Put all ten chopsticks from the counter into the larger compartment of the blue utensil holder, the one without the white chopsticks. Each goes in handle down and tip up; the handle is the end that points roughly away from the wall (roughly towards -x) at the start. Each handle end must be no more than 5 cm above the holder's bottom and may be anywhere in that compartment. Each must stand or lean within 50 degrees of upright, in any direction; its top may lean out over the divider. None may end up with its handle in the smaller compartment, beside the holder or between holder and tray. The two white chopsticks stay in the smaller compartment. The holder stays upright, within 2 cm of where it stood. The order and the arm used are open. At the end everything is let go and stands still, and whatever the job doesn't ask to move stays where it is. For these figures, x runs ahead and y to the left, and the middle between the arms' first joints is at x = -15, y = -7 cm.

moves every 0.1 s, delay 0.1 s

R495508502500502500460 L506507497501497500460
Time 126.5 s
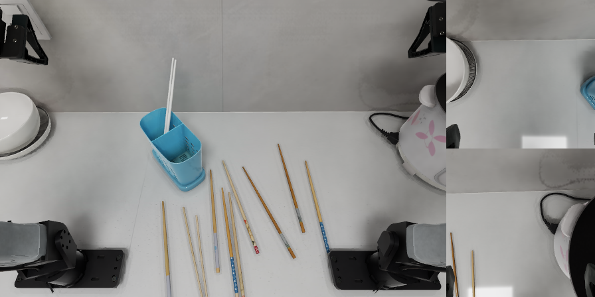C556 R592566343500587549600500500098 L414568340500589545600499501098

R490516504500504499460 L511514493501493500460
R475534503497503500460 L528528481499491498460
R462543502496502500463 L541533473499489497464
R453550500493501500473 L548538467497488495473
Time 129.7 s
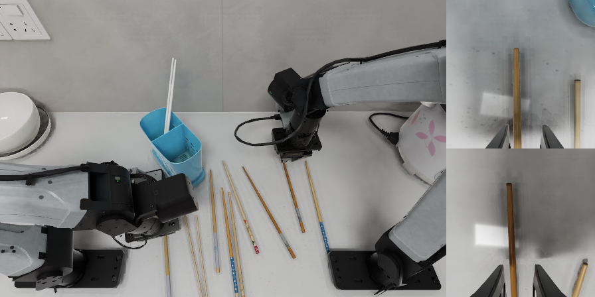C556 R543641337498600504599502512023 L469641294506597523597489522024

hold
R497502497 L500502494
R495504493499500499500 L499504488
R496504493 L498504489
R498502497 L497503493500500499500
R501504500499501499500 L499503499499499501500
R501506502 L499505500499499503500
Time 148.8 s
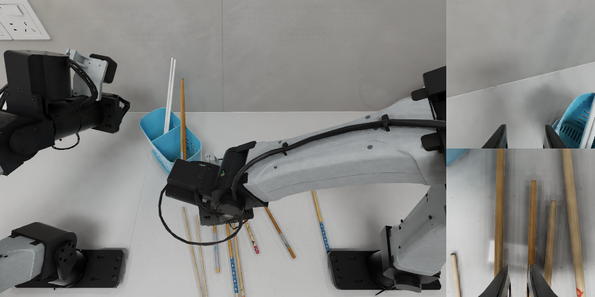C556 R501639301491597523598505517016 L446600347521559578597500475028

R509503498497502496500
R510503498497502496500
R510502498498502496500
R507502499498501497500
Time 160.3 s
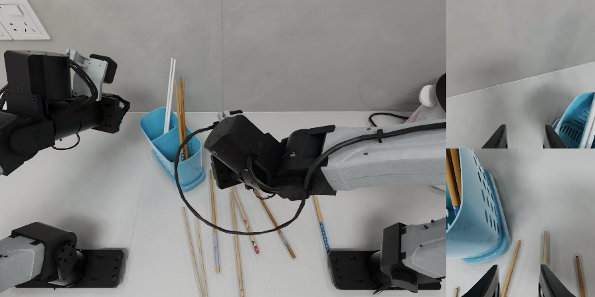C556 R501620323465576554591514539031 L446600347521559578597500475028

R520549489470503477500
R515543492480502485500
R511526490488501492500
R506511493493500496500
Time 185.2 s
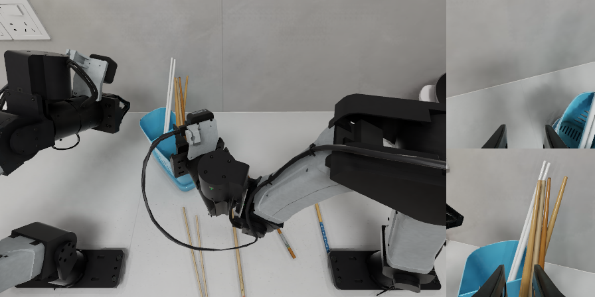C556 R481604331452502588587513547022 L446600347521559578597500475028

R547514467480503496500 L504506491496496500500
R549518477477503496500 L508513482492492500500
R553529488474502493500 L522514468486490501500
R555539492472501490500 L529512460483488502500
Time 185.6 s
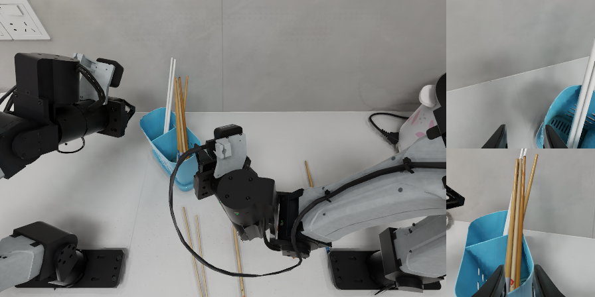C556 R492605322452516586587520545022 L451602343521562576597499474028

R557542494469500488500 L537506454478489502500
R558541494467500488500 L537503454476488503500
R558540492465499486500 L538507452471486504500
R558541489463498483500 L539513448468486505500
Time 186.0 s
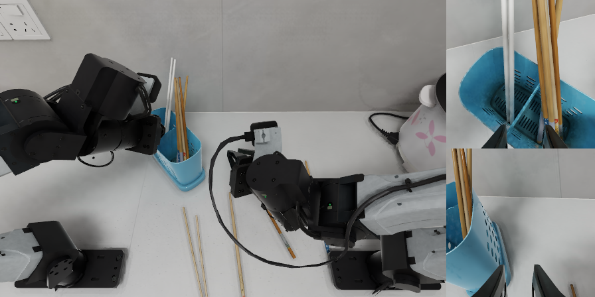C556 R509611323455541579589528536022 L470602329522576561596494473028

R558540486461498479500 L539520448467483506500
R556536483460497478500 L538524448468480506500
R554526481459498478500 L540531451469478505500
R554521480458499479500 L543536453470476503500
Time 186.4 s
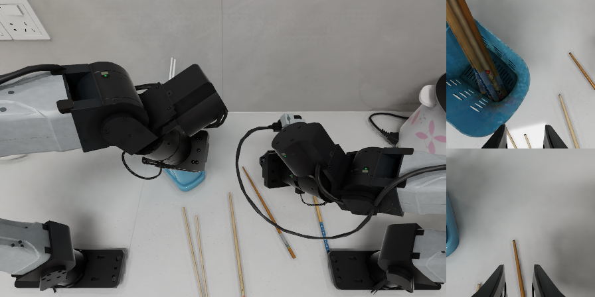C556 R527621324467573561594524523022 L489607314515592537598491483028

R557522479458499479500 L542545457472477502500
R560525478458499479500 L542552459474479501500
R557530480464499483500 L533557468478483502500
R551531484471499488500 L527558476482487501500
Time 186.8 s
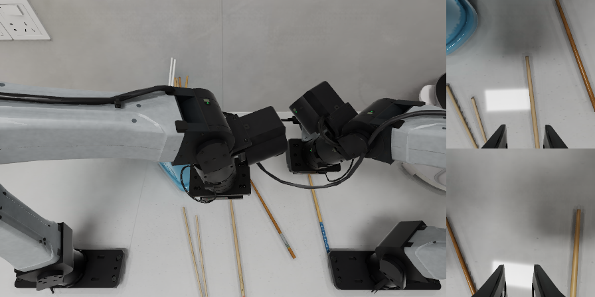C556 R545628325486595530599512507022 L504622302508599513600491503028

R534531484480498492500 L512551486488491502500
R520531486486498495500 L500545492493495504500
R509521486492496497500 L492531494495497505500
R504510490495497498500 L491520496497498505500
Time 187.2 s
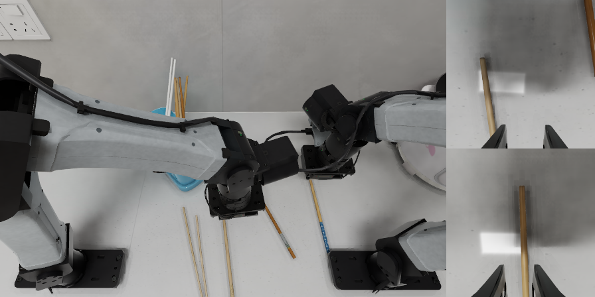C556 R556639322496599509600504502022 L510636298508600503599492511028

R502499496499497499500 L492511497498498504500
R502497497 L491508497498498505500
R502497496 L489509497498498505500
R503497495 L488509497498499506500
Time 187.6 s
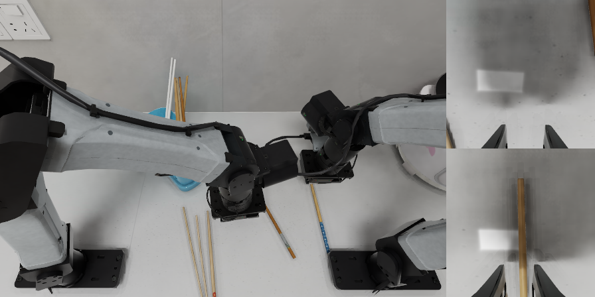C556 R556641322496600508600504503022 L511638298509600503599491512028

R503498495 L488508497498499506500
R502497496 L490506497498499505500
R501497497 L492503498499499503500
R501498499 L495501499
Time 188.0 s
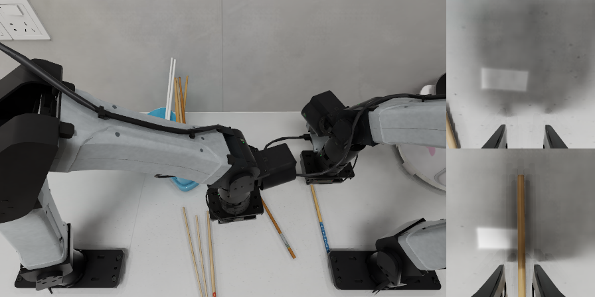C556 R556641321496600507600503505022 L508640297505600501599495513028

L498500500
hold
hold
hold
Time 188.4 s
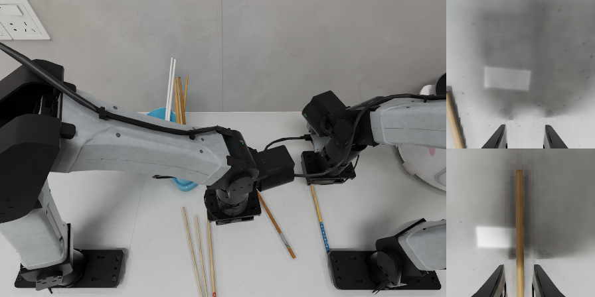C556 R557640321497600507600503505022 L507640297503600501599496513028

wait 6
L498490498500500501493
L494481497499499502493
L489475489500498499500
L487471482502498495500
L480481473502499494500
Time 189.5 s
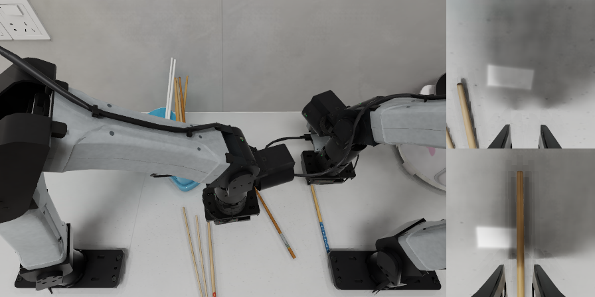C556 R556640321497600507600503505022 L505637295502600500599498514022

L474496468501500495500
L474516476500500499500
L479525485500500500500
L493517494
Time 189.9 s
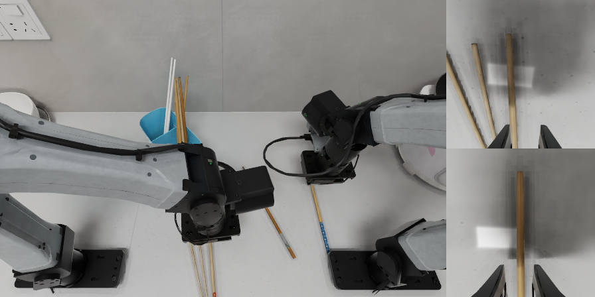C556 R556640321497600507600503505022 L496637286503600500599497513022

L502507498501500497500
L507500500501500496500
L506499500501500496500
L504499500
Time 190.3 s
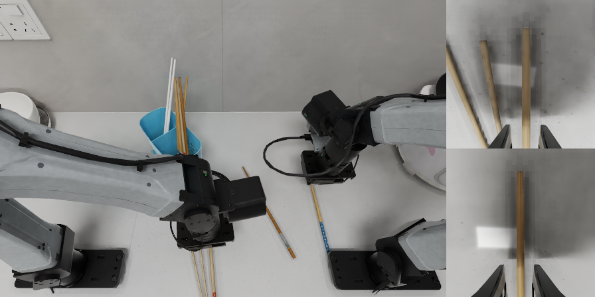C556 R556640321497600507600503505022 L494640285503600500599497513022

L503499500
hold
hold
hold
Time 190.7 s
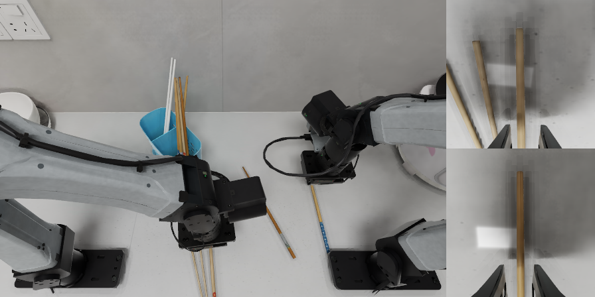C556 R556640321497600507600503505022 L495640285505600501599495513022

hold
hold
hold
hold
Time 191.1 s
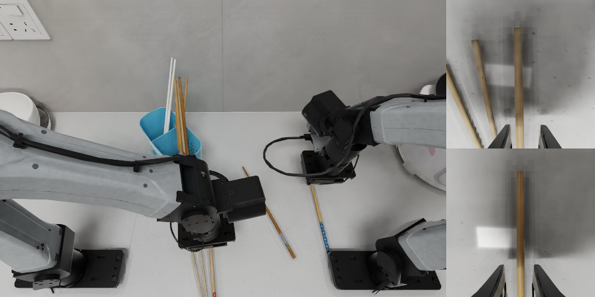C556 R556640321497600507600503505022 L495640285506600501599494513022

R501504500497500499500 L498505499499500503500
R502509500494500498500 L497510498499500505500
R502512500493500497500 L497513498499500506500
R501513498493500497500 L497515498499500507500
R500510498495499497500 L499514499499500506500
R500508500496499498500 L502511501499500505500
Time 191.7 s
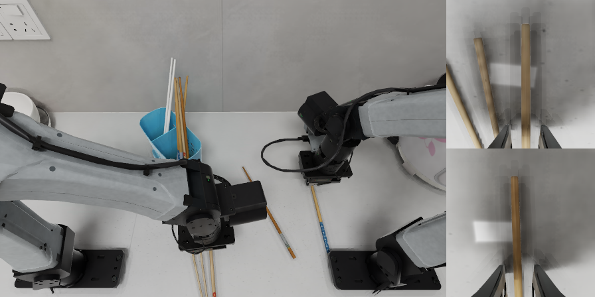C556 R557643321500600501600500504022 L494643284502600500599498513022

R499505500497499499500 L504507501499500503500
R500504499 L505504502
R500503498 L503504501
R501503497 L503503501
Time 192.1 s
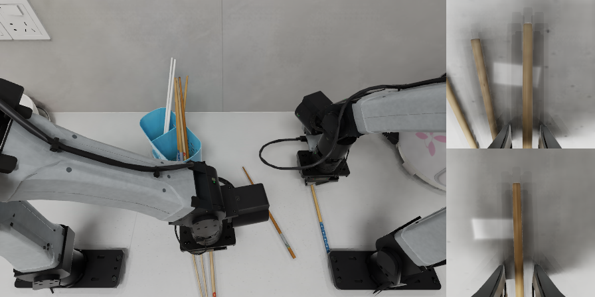C556 R557644322500600499600500504022 L494644284500600499599501513022

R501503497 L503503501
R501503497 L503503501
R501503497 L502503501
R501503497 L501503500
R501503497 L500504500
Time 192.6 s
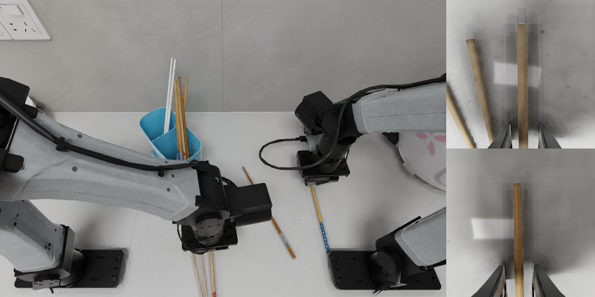C556 R557644322500600499600500504022 L495644284499600499599502513021

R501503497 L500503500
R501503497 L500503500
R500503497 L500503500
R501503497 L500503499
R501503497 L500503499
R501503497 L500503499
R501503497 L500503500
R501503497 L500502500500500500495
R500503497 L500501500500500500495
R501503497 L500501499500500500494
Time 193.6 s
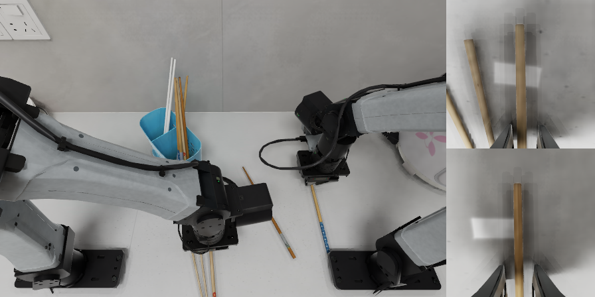C556 R557644322500600499600500505022 L495644284499600499599501513018

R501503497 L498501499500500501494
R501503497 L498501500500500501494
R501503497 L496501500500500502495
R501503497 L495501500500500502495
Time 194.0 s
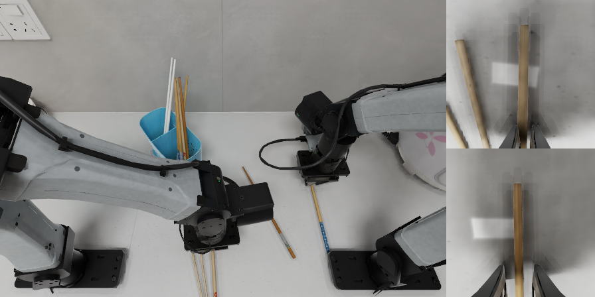C556 R557644322500600499600500505022 L496644284500600499599500513009

R501503497 L494501499500500502495
R501503497 L489489500500500505495
R501503497 L484477501501501507500
R501503497 L482458508505503506500
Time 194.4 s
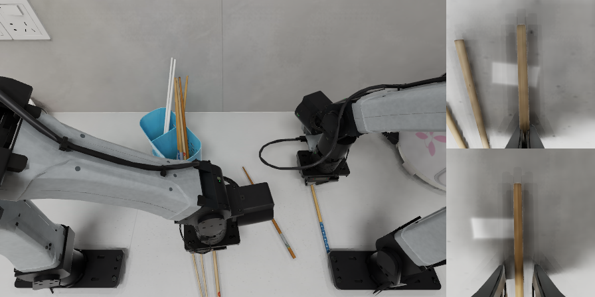C556 R557644322500600499600500505022 L495644284498600499599502513004

R501503497 L487440515510506501507
R501503497 L488423527517510495500
R501503497 L486415535522514493500
R501503497 L484416543526517491500
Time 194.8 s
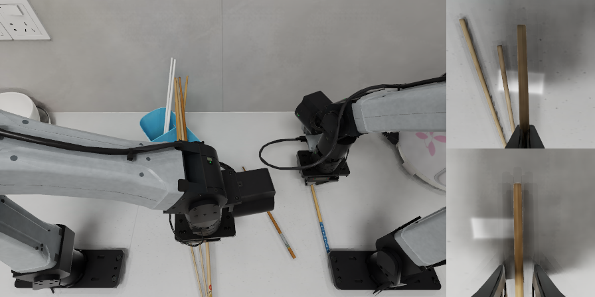C556 R557644322500600499600500505022 L493629288499600508600501508005

R501503497 L485419547529519490500
R501503497 L486421549532520489500
R501503497 L489420550535520487500
R501503497 L490420550538518486500
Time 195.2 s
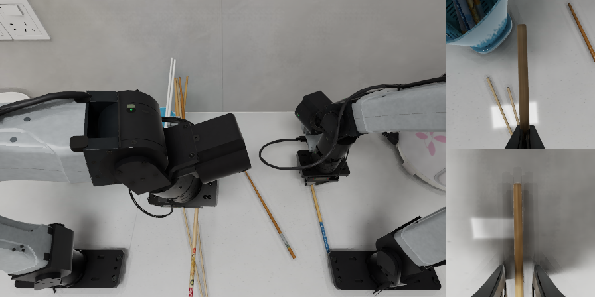C556 R557644322500600499600500505022 L490607300514594531599489491005

R501503497 L491419551540517484500
R501503497 L493418550542514484500
R501503497 L494420549543512485500
R501503497 L495422547542511486500
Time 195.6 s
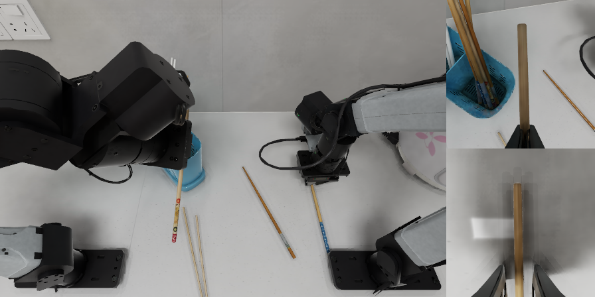C556 R557644322500600499600500505022 L485586314533575557594481471005

R500503497 L497421546542511486500
R501503497 L496420545539510486500
R501503497 L497419541536511487500
R501503497 L496427535528508489500
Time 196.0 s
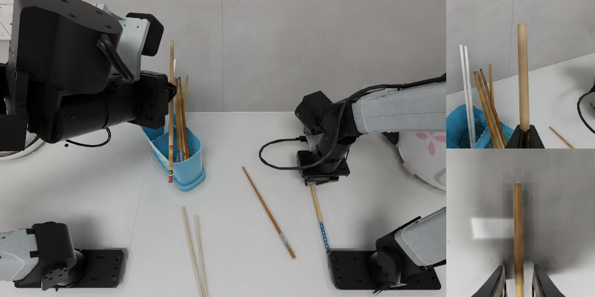C556 R557644322500600499600500505022 L481570329542550576590485460005

R500503497 L494436528522506490500
R501503497 L499448514516506492500
R501503497 L502456504513506492500
R500503497 L505463497511506493500
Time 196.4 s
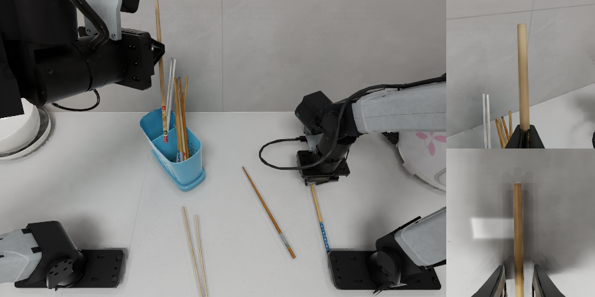C556 R557644322500600499600500505022 L477561339544539581590488458005

R501503497 L504467496510504493500
R501503497 L503467496510503492500
R501503497 L501467497510502492500
R500503497 L500470497509502493500
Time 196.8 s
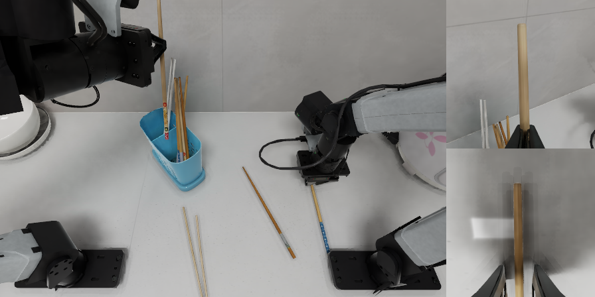C556 R557644322500600499600500505022 L478559339546536581589488455005

R501503497 L500475497507502494500
R501503497 L500486498504501497500
R501503497 L501497500
R501503497 L500504501
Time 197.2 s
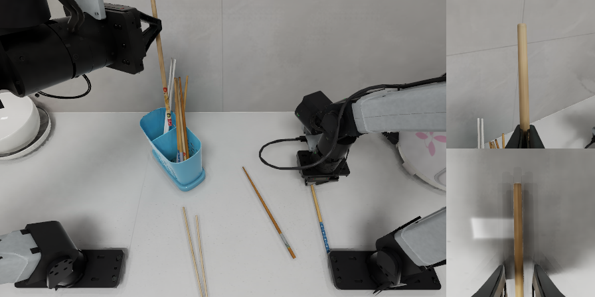C556 R557644322500600499600500505022 L478551338549527583587487452005

R501503497 L500505501
R501503497 L500505501
R501503497 L500505501
R501503497 L500505501
R501503497 L500504500
R501503497 L500504500
R501503497 L500503500
R501503497 L500503500
R501503497 L500511501501500499500
R501503497 L501519501503500497500
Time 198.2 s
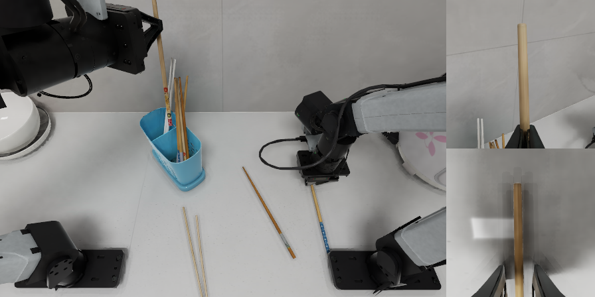C556 R557644322500600499600500505022 L479551338549527583587487452005

R501503497 L501543501503500496500
R500503497 L502557501504500495500
R501503497 L501563501504500495500
R501503497 L502560502505500494500
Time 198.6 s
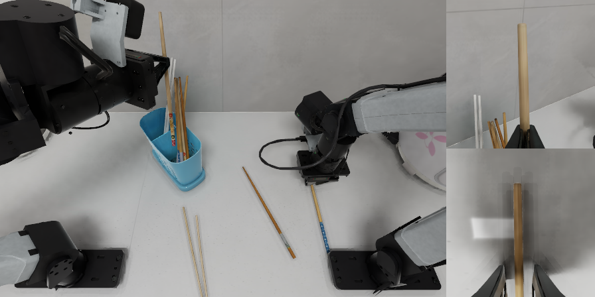C556 R557644322500600499600500505022 L478571338549530582587488453005

R501503497 L502543502505500494500
R501503497 L502530502506500493500
R501503497 L502516502505500494500
R501503497 L501514501503500496500
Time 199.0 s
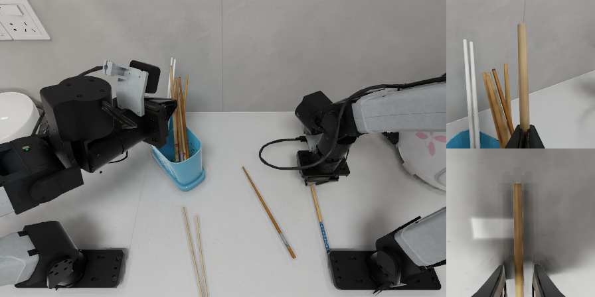C556 R557644322500600499600500505022 L478591337549531582587488453005

R501503497 L501506501502500497500
R501503497 L501501501502500497500
R501503497 L501498500502500497500
R500503497
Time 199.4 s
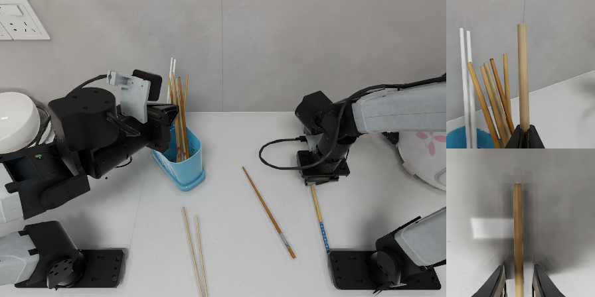C556 R557644322500600499600500505022 L478594338549530582587487452005

R501503497
R501503497
R501503497
R500503497
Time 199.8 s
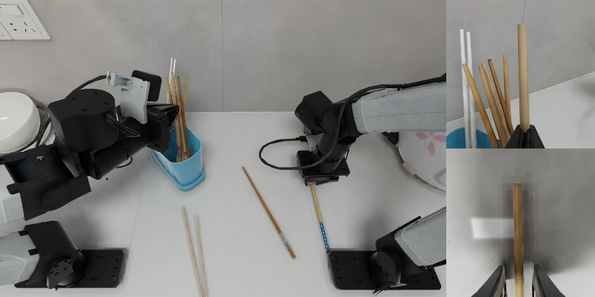C556 R557644322500600499600500505022 L478594338549529582587487452005

R501503497
R501503497
R501503497
R501503497
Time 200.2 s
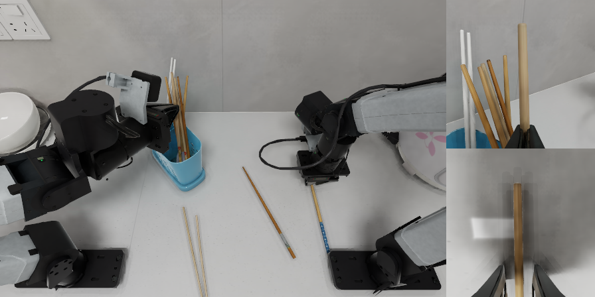C556 R557644322500600499600500505022 L478593338549528582587487452005

R500503497
R501503497
R501503497
R501503497
R501502497499501499495 L498504500498499501524
R501502497499501499495 L497507499497499503524
R501501497499501499494 L492506490497499504515
R501502497499500499494 L487505480497500504500
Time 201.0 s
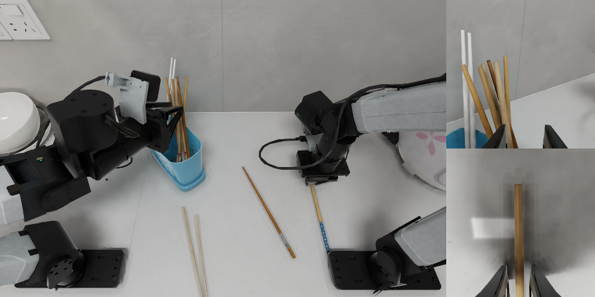C556 R556644322500600499600500505018 L478594337549528582587486452028

R501502497499500499494 L478506478495500506500
R501502497499500499495 L470511482492499510500
R501502497499501499495 L457523501486494517500
R501502497499501499495 L447528515481491521500
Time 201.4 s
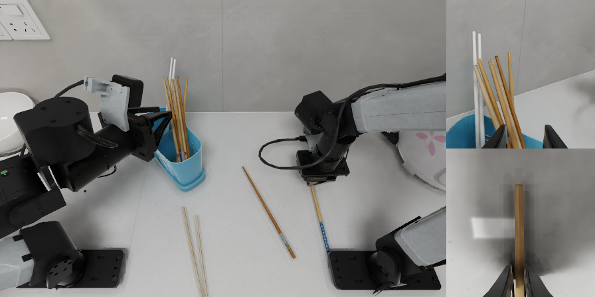C556 R556644322500600499600500505010 L472591332549529582587486453028

R501502497499500499495 L446525528480489522500
R502501497499500500495 L452523531480491520500
R502498505498499499500 L463520527484494515500
R503495513497498499500 L468514523489496511500
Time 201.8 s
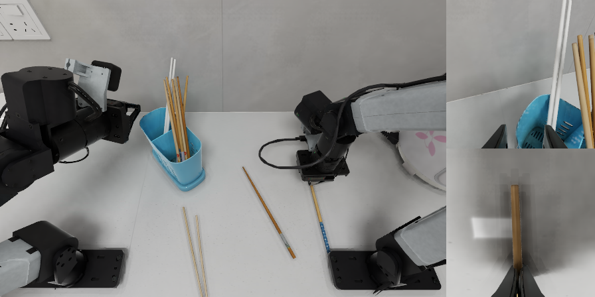C556 R556644322500600499600500505004 L453598342527551582596495472028

R502488523497499499500 L482506512494500507500
R502481532498499499507 L493497506498502504500
R497465534503500501500 L501494502500504503500
R493450530506500502500 L502495500500503502500
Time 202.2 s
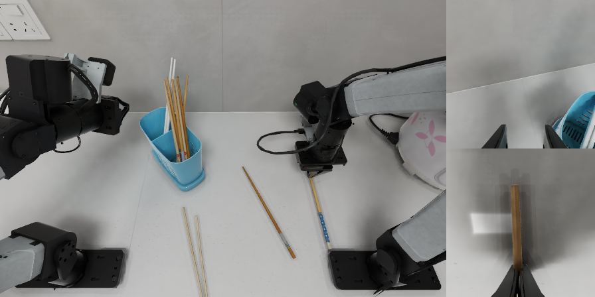C556 R556641331501600495600499504004 L446602346520559579597498477028

R483435521512499504500 L502495500499503502500
R475423516517498505500 L501495500
R463414513525496508500 L501496501
R456411513531496510500
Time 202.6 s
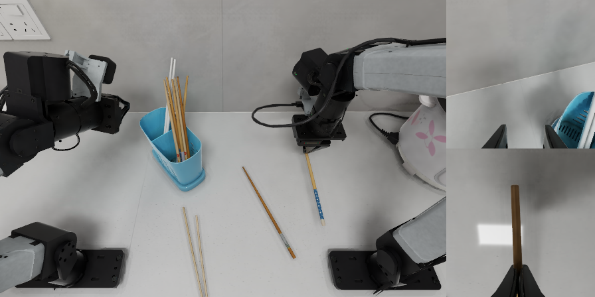C556 R550626337497600506600503506004 L446600346521559578597499475028

R454414510535497512500 L500502499
R454416510536497513500
R451416511538497514500
R447412514541496516500
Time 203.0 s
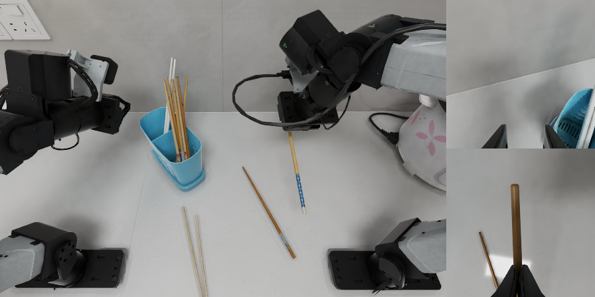C556 R535604336484593533598510517004 L447601346521560577596500474028

R444410515542495518500
R443408514542494519500
R441405515541494521500
R439403514540493522500
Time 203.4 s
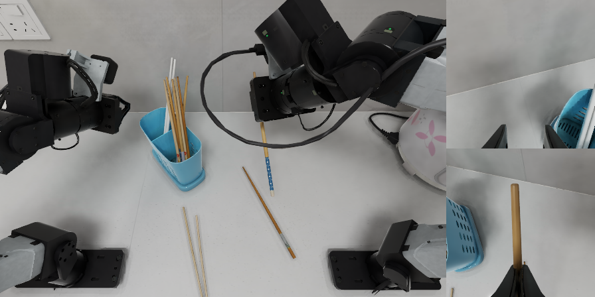C556 R516587336468575557593514533004 L447601346521560577596500474028

R437403514539494523500
R434406513537494522500
R435415513532495520500
R438420512528496519500
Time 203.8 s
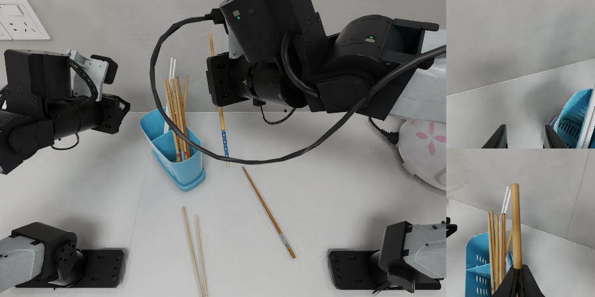C556 R492568337449548572585515550004 L447601346521560577596500474028

R450429510522498517500
R460438507516499515500
R478449505512500512500
R492456503509501511500
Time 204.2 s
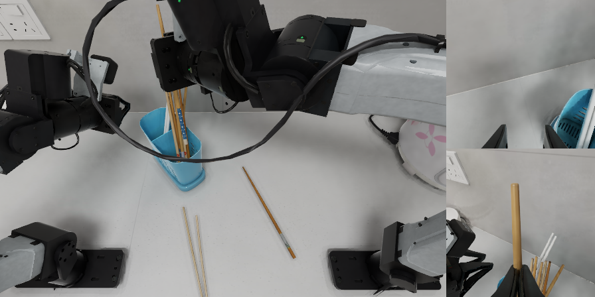C556 R478561339443535574582514556004 L447601346521560577596500474028

R500462502507502509500
R502464501507502509500
R502464501506501509500
R502466501506501509500
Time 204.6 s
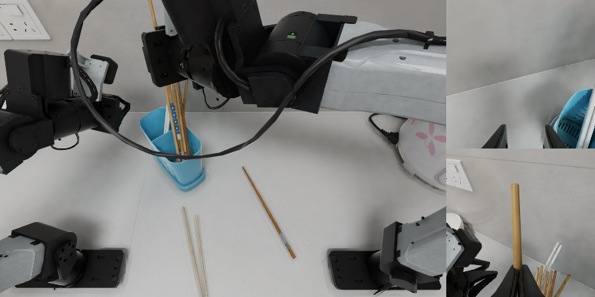C556 R476559340443533575582514556004 L447601346521560577596500474028

R502468500505501508500
R502475499504501507500
R503484498503501504500
R503491498
